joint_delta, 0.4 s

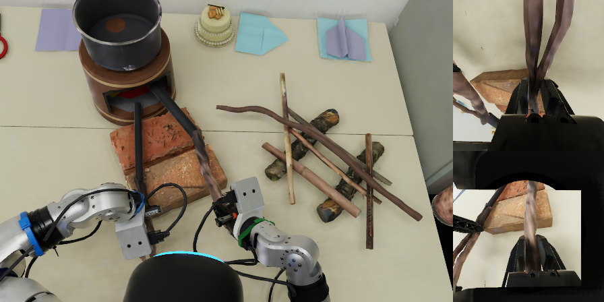R joints -20 -23 5 -32 76 72 -32, 279 -39 72, 61 54 -58, 47 -83 -28, 18. L joints -50 64 -47 -23 24 -18 -75, 247 108 62, 17 -20 -96, -27 93 -25, 16. Camera 6 -10 847, 45 -4 -89, 6 -100 7

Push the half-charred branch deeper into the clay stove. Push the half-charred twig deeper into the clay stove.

R448521534561465489507482 L489488503539485455496484
